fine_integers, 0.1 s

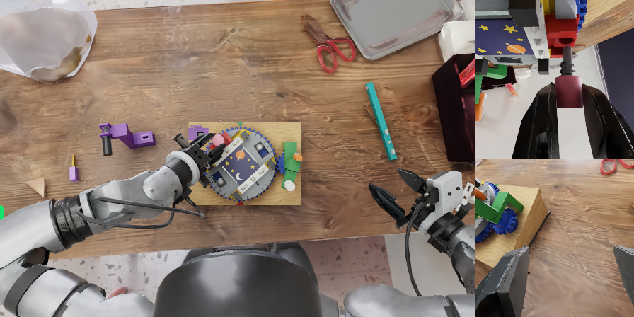R 199 -268 141, 76 46 -45, 39 -89 -25, 65. L 286 39 150, 61 -55 -57, 75 63 20, 20. Camera 106 9 737, 24 -1 -97, -5 -100 0
19913,-26840,14150,-23456,-3020,-13342,6501,28634,3870,15006,10221,19326,-2800,1968

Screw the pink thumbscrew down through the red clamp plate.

19918,-26823,14141,-23453,-3007,-13347,6650,28510,3895,14799,10218,19378,-2847,0
